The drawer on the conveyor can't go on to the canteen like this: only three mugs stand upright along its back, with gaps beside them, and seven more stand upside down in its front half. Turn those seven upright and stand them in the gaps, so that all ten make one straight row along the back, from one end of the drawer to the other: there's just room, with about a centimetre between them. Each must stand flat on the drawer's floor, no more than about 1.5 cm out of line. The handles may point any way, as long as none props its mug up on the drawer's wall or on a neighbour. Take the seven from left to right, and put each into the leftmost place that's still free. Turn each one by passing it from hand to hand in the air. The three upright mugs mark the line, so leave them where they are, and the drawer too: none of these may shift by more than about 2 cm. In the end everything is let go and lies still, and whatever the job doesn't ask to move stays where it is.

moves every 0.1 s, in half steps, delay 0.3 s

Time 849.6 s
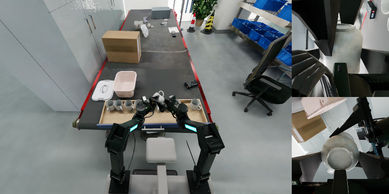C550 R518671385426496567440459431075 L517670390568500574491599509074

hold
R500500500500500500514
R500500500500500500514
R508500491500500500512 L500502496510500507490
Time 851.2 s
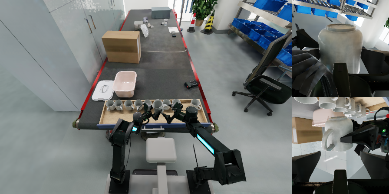C550 R528672365427526563435501424088 L518681376583488554448518584074

R504528476498496469500 L500508478542506529490
R504522486496498483500 L498502488521502513490
R504514491497500492500 L499500493508502506490
R502512494 L498498495
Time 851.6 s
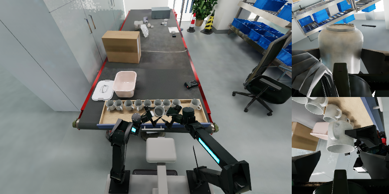C550 R528676358436546562443525422088 L519686370590494543458462583074

R501510494 L498498495
R501512494 L497496497
R502512494 L497498497
R500512496
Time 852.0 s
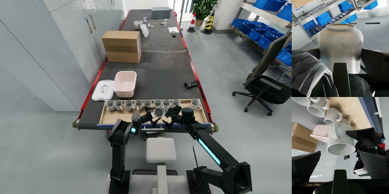C550 R528677357439549562444529422088 L519686369591495542460455580074

R502508496
R501504498
hold
hold
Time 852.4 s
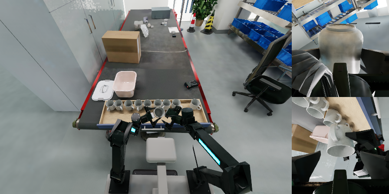C550 R528678357439550562444528422088 L519686369591495542461455580074

hold
R493502506
R487504510
R472506521501500503500
R463502532
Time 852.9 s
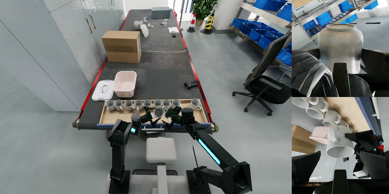C550 R528679357439550561444527422088 L519686369591495542461455580074

R461502536
R464500535
R468498530
R472496525
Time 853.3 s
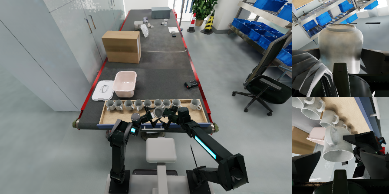C550 R522682361438551560445526421088 L519686369591495542461455580074

R481494518
R489494515
R493494510
R495494507
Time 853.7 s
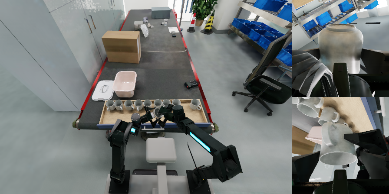C550 R518683364438551560445527421088 L519686369591495542461455580074

R496494505501500503460
R498494506501500503460
R493494501500498504460
R496494500501500503460
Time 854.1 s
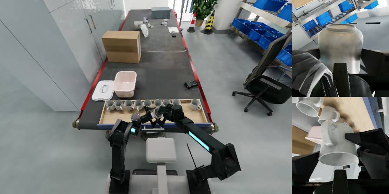C550 R517683366439551561444527421082 L519686369591495541461455580074

R496494500501500503460
R496496500
R497496501
R497496501
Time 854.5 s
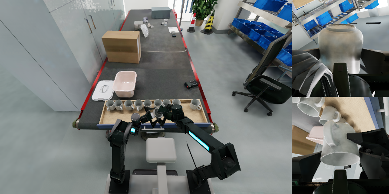C550 R517683366439550561444527422078 L518686369591495541461455580074

R497496501
R497496501
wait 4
L502500501500498500514
L500500500500498500514
R511500509498508504490 L489500495500498500512
R531500520498516499490 L476512490
R567504546493540501490 L451516477
R596510565486560503490 L434516466
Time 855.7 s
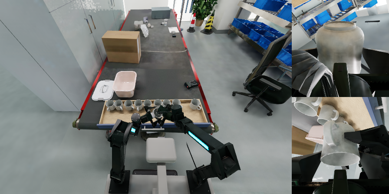C550 R515683366437550560443523421078 L519684368590493542460453579087

R622510582481578505490 L436514466
R633512587476586505490 L446512468496504500500
R639512587475588507490 L464512476496504500500
R643516582473590506490 L477510484496504500500
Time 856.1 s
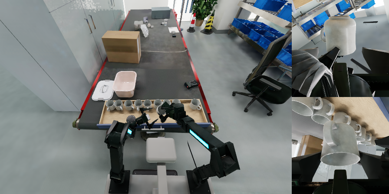C550 R529684376456553573420514442078 L508685365590493544458453578087

R643516578473590508490 L486510487495504502500
R644518574471590507490 L486510487493502501500
R644518570471590507490 L488512488493502501500
R647522564469590506490 L487514490493502501500
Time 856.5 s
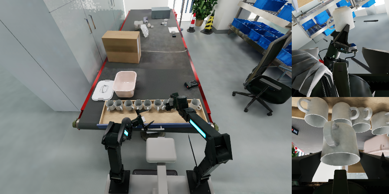C550 R549685391489562578401502485078 L503685362590493543459453578087

R634538553468584504490 L485512489496502500500
R624554540469576502490 L486512487
R593576516473554497490 L486512487496504500500
R564588497478536495490 L485514489493504501500
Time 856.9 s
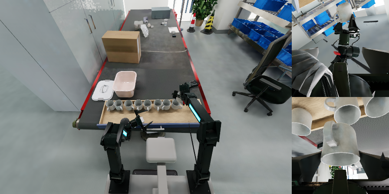C550 R572686408522573564408493539078 L500685361590493543459453578087

R537586490486518492490 L485514489491502501500
R525578491491508490490 L488514488491502501500
R523570492494502489490 L488512488494502499500
R524562495497502488490 L486512487496502500500
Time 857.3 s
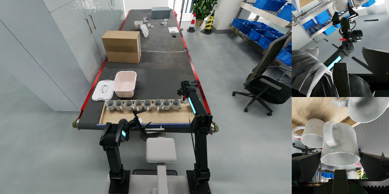C550 R585702414535582545425495566078 L497686360590493543459453578087

R523554492497502488490 L485512489494502499500
R523548492495502487490 L487512490493502501500
R523530492494502489490 L491512490493502501500
R524520490494502489490 L495512491493502501500
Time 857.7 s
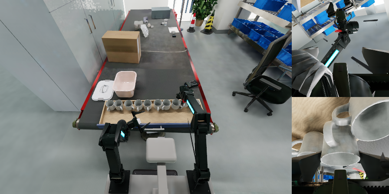C550 R585713414535582545426495567078 L495686359590493543459452578087

R523512488492502488490 L498512495493502501500
R523508488492500488490 L498512495494502499500
R523506486492500488490 L498512495494502499500
R523504488492500488490 L498512495494502499500
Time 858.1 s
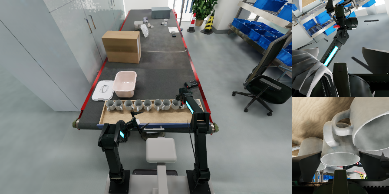C550 R585718415535582546426494567078 L494686358590493543460453578087

R521504485492500488490 L499510497494502499500
R521504485492502488490 L501508498
R518504488493502491490 L500504500
R512502492496500494490
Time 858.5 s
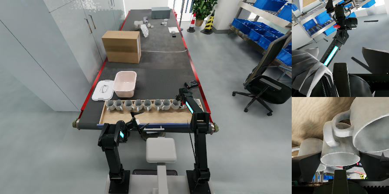C550 R585718414535582546426495567078 L494686357590493543459453579087

R506500496
hold
hold
hold
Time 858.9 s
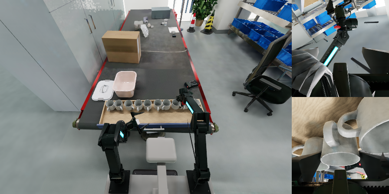C550 R587719413539582543426500567078 L494687357590494542460455580087

hold
R500502500
R500504500
R500504500
hold
R499502502500500500514
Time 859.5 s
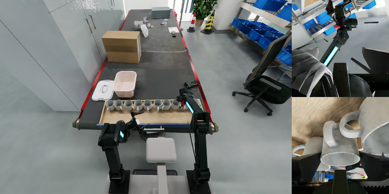C550 R588719413539581543426500567078 L494687357590494542460455580087

R497502501500500500509
R493490495500500500507
R486478487
R475454466
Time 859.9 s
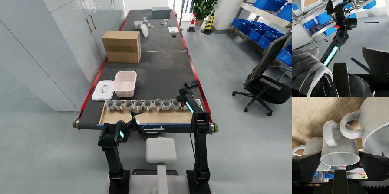C550 R588719413540581543426501568082 L494687357590494542460455580087

R469438445
R471426425
R482424410
R497434405
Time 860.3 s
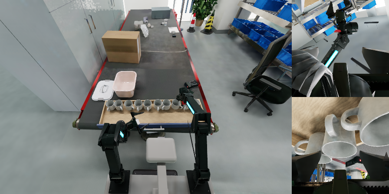C550 R586712410540580544426500567085 L494687357590494542460455580087

R506446409
R507458416
R507462423
R505476443
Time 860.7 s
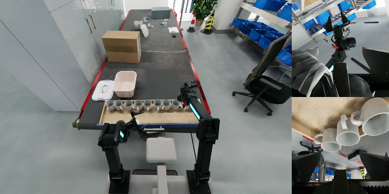C550 R583695394540580545426500567085 L494687357590494542460455580087

R504488460
R500504478495500502500
R498508488495500502500
R499508493
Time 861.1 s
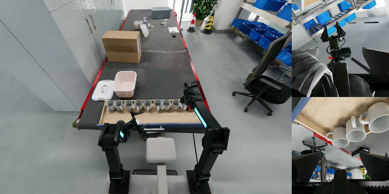C550 R584686382540580545426499567085 L494687357590494542460455580087

R499508493
R498508495
R498508495
R497508497
R496506498
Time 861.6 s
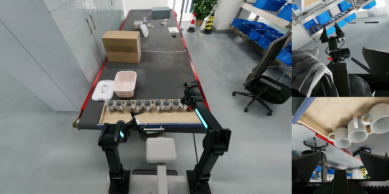C550 R585686381540580544426500567085 L494687357590494542460455580087

R498504499
R498504499
hold
hold
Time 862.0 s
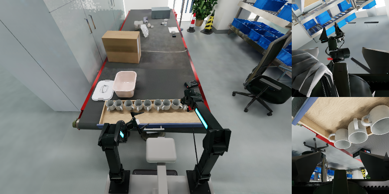C550 R585687381540581544426500567085 L494687357590494542460455580087

hold
hold
hold
hold
